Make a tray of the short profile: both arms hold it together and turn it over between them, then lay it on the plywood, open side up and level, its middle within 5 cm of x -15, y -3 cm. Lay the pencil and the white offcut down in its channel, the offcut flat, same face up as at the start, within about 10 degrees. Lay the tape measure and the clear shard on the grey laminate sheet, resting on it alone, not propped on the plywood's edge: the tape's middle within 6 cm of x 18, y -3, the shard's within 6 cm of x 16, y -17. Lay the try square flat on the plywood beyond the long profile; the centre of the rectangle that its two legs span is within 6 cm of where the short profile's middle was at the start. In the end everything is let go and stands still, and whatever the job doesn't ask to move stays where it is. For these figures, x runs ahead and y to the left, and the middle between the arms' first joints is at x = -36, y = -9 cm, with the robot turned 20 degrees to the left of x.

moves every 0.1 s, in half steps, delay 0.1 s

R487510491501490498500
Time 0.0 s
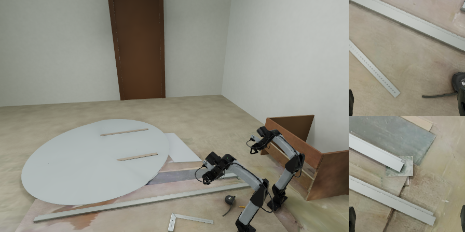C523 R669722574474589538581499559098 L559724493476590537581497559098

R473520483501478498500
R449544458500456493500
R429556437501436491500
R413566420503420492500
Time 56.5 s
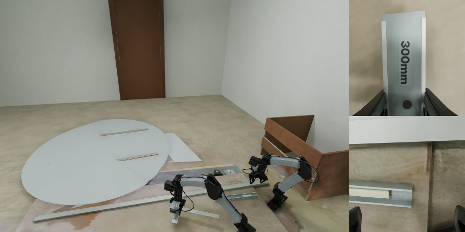C523 R668772538490599508598509518087 L507783475493594466405504530034

R597466546524452496500 L599468602509570508490
R579470539522452495500 L599470602511572509490
R566470538522456495500 L599470604511574509490
R543472530519460496500 L599468604512576510490
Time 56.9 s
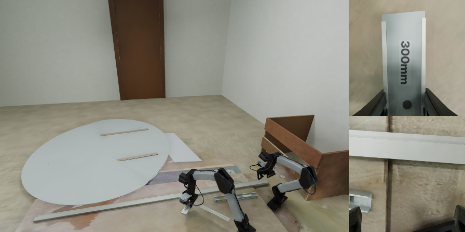C523 R685768546491598517596504529087 L528781490486595472422507562035

R526470526518464498500 L603470607511576509490
R508474517514472500500 L604472605511574509490
R499478513513480501500 L605474606511574509490
R493480510509486504500 L608476605511572509490
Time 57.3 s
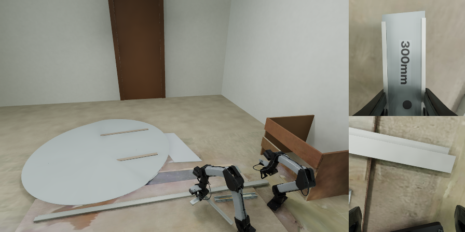C523 R690767548492598519591499541087 L548780505478596482452505588035

R493480510509492504500 L609476604512572508490
R495482508508494505500 L608474605512572508490
R495482508508496505500 L611474605512572508490
R495484508507498504500 L613472606512574508490
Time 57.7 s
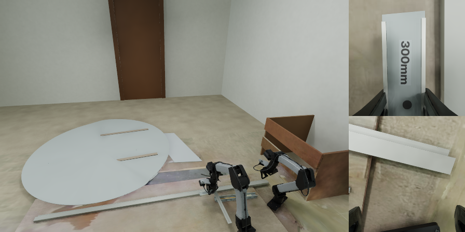C523 R690766548491598520590499544087 L569780520474596493489504599035

R494490506505498503500 L614472611512574508490
R498496503 L613472620515574507490
L613478623513574506490
L618484619511574505490
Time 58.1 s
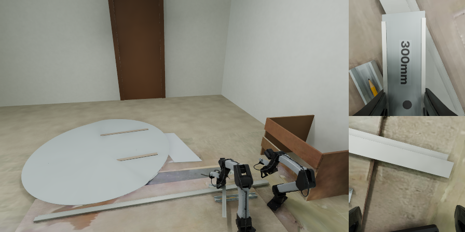C523 R690765549489597522589499545087 L592778536474596507533502595035

L619484617511576505490
L622482617513576506490
L625480616513576506490
L626480615513576506490
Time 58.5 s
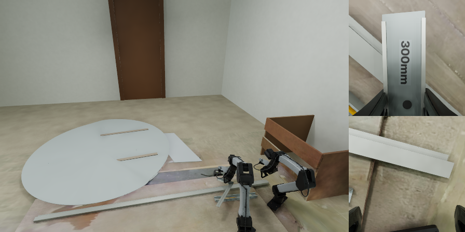C523 R690765549489597522589500545087 L610779550479596516562501579035

L625482612513576506490
L620482606513574506490
L618482602513574506490
L605490596515566507490
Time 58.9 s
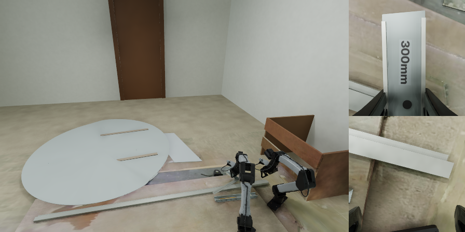C523 R690765549489597522589499545087 L630779565486596525586499551035

L595500592517558506490
L567532569516542505490
L545558553517530504490
L525562535512518503490
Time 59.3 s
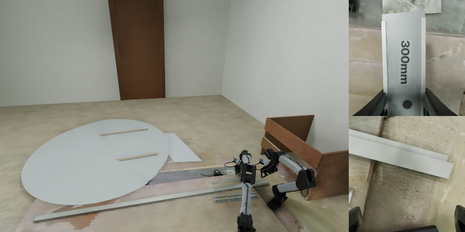C523 R690765549489597522589499545087 L644784575492595530597499526035

L515558531513510501490
L513538535516506501490
L511524531514504500490
L513506532517504499490
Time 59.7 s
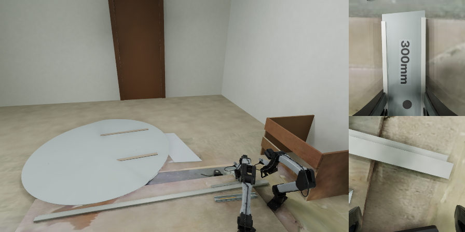C523 R690765549489597522589499545087 L645795575493595529598501521034

L510502528514504500490
L509500523512504500490
L508498517509502501490
L509498515509502501490
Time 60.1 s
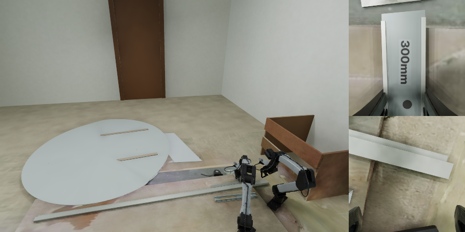C523 R690765549489597522589499545087 L645796576493595531598500521034

L508498517509502501490
L505498515506502502490
L501496513506502502490
L501496513
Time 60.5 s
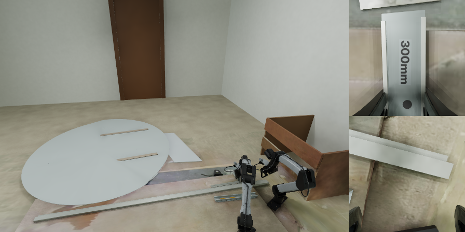C523 R690765549489597522589499545087 L645796577494594533598500520034

L501496510
L500496507
L498496506
L500494504
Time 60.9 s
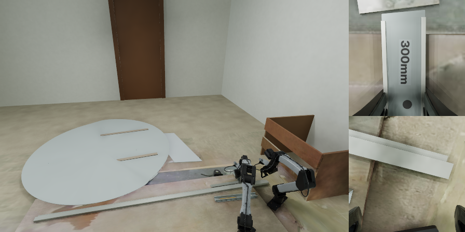C523 R690765549489597522589499545087 L645796578493594534598500520034

L501496503
L501496503
L501496503
L501496503
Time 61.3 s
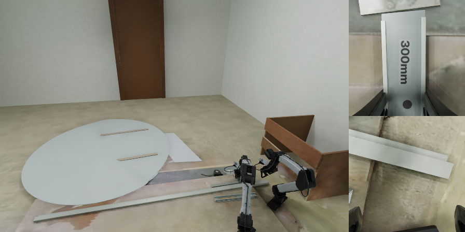C523 R690765549489597522589499545087 L645796578493594534598500520034

L502496501
L502496501
L502496501
L502496501
hold
L502496501
L502496501
hold
L502496501500500500514
L502496501500500500514
L500498500500500500511
L499506494
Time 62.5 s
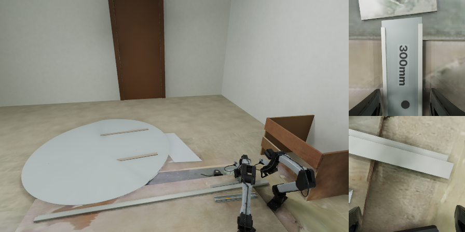C523 R690765549489597522589499545087 L645795579493593536598500520047

L498510492
L498510492
L498510492
L498508492
L497494486493500500500
L495480482492500502500
L494438477
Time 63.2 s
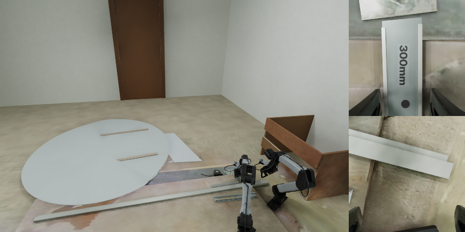C523 R690765549489597522589499545087 L645795579493593535598500520047

L497396479501500498500
L496372462508500495500
L494354444513500494500
L493364434513500494500
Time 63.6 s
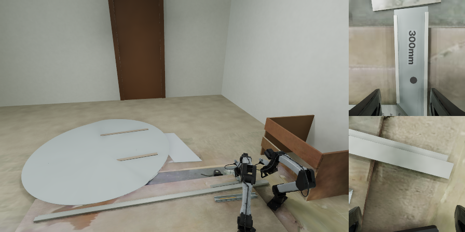C523 R690765549489597522589499545087 L644784572492594532598502519047

L493390436512500496500
L494428451508498495500
L494458461
L496472481
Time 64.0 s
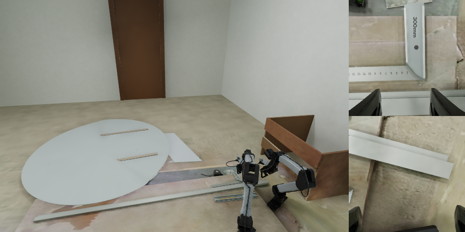C523 R690765549489597522589499545087 L643771564494593536598500518047

L498476489
L499476494506496499500
L499476494506496499500
L500474496507498497500
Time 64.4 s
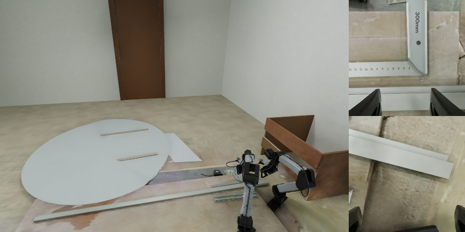C523 R690765549489597522589499545087 L643771563493593535598500519047

L499472497507498497500
L498474499507498497500
L501482503
L499496502
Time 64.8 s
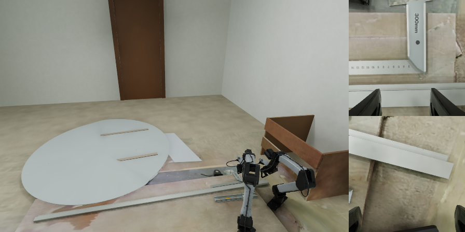C523 R690765549489597522589499545087 L643768562494592538598499519047

L499504502
L499506502
L501504503
L501504503
L499504502
L499504502
L499504502
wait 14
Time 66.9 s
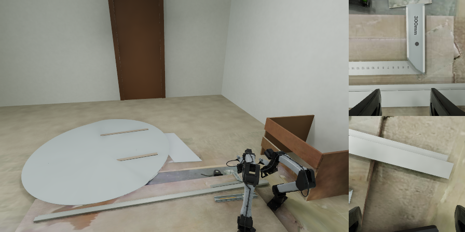C523 R690765549489597522589499545087 L643767562494592538598498519047

hold
hold
hold
hold
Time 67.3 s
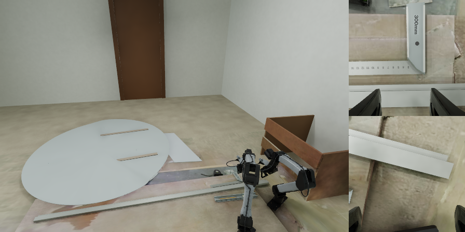C523 R690765549489597522589499545087 L643768562494592538598498519047

hold
hold
hold
hold
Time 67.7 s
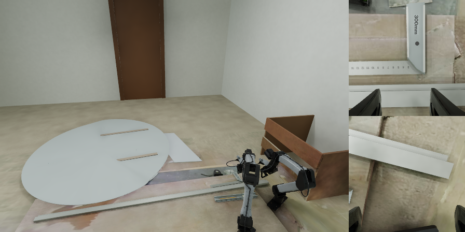C523 R690765549489597522589499545087 L643768562494592538598498519047

done
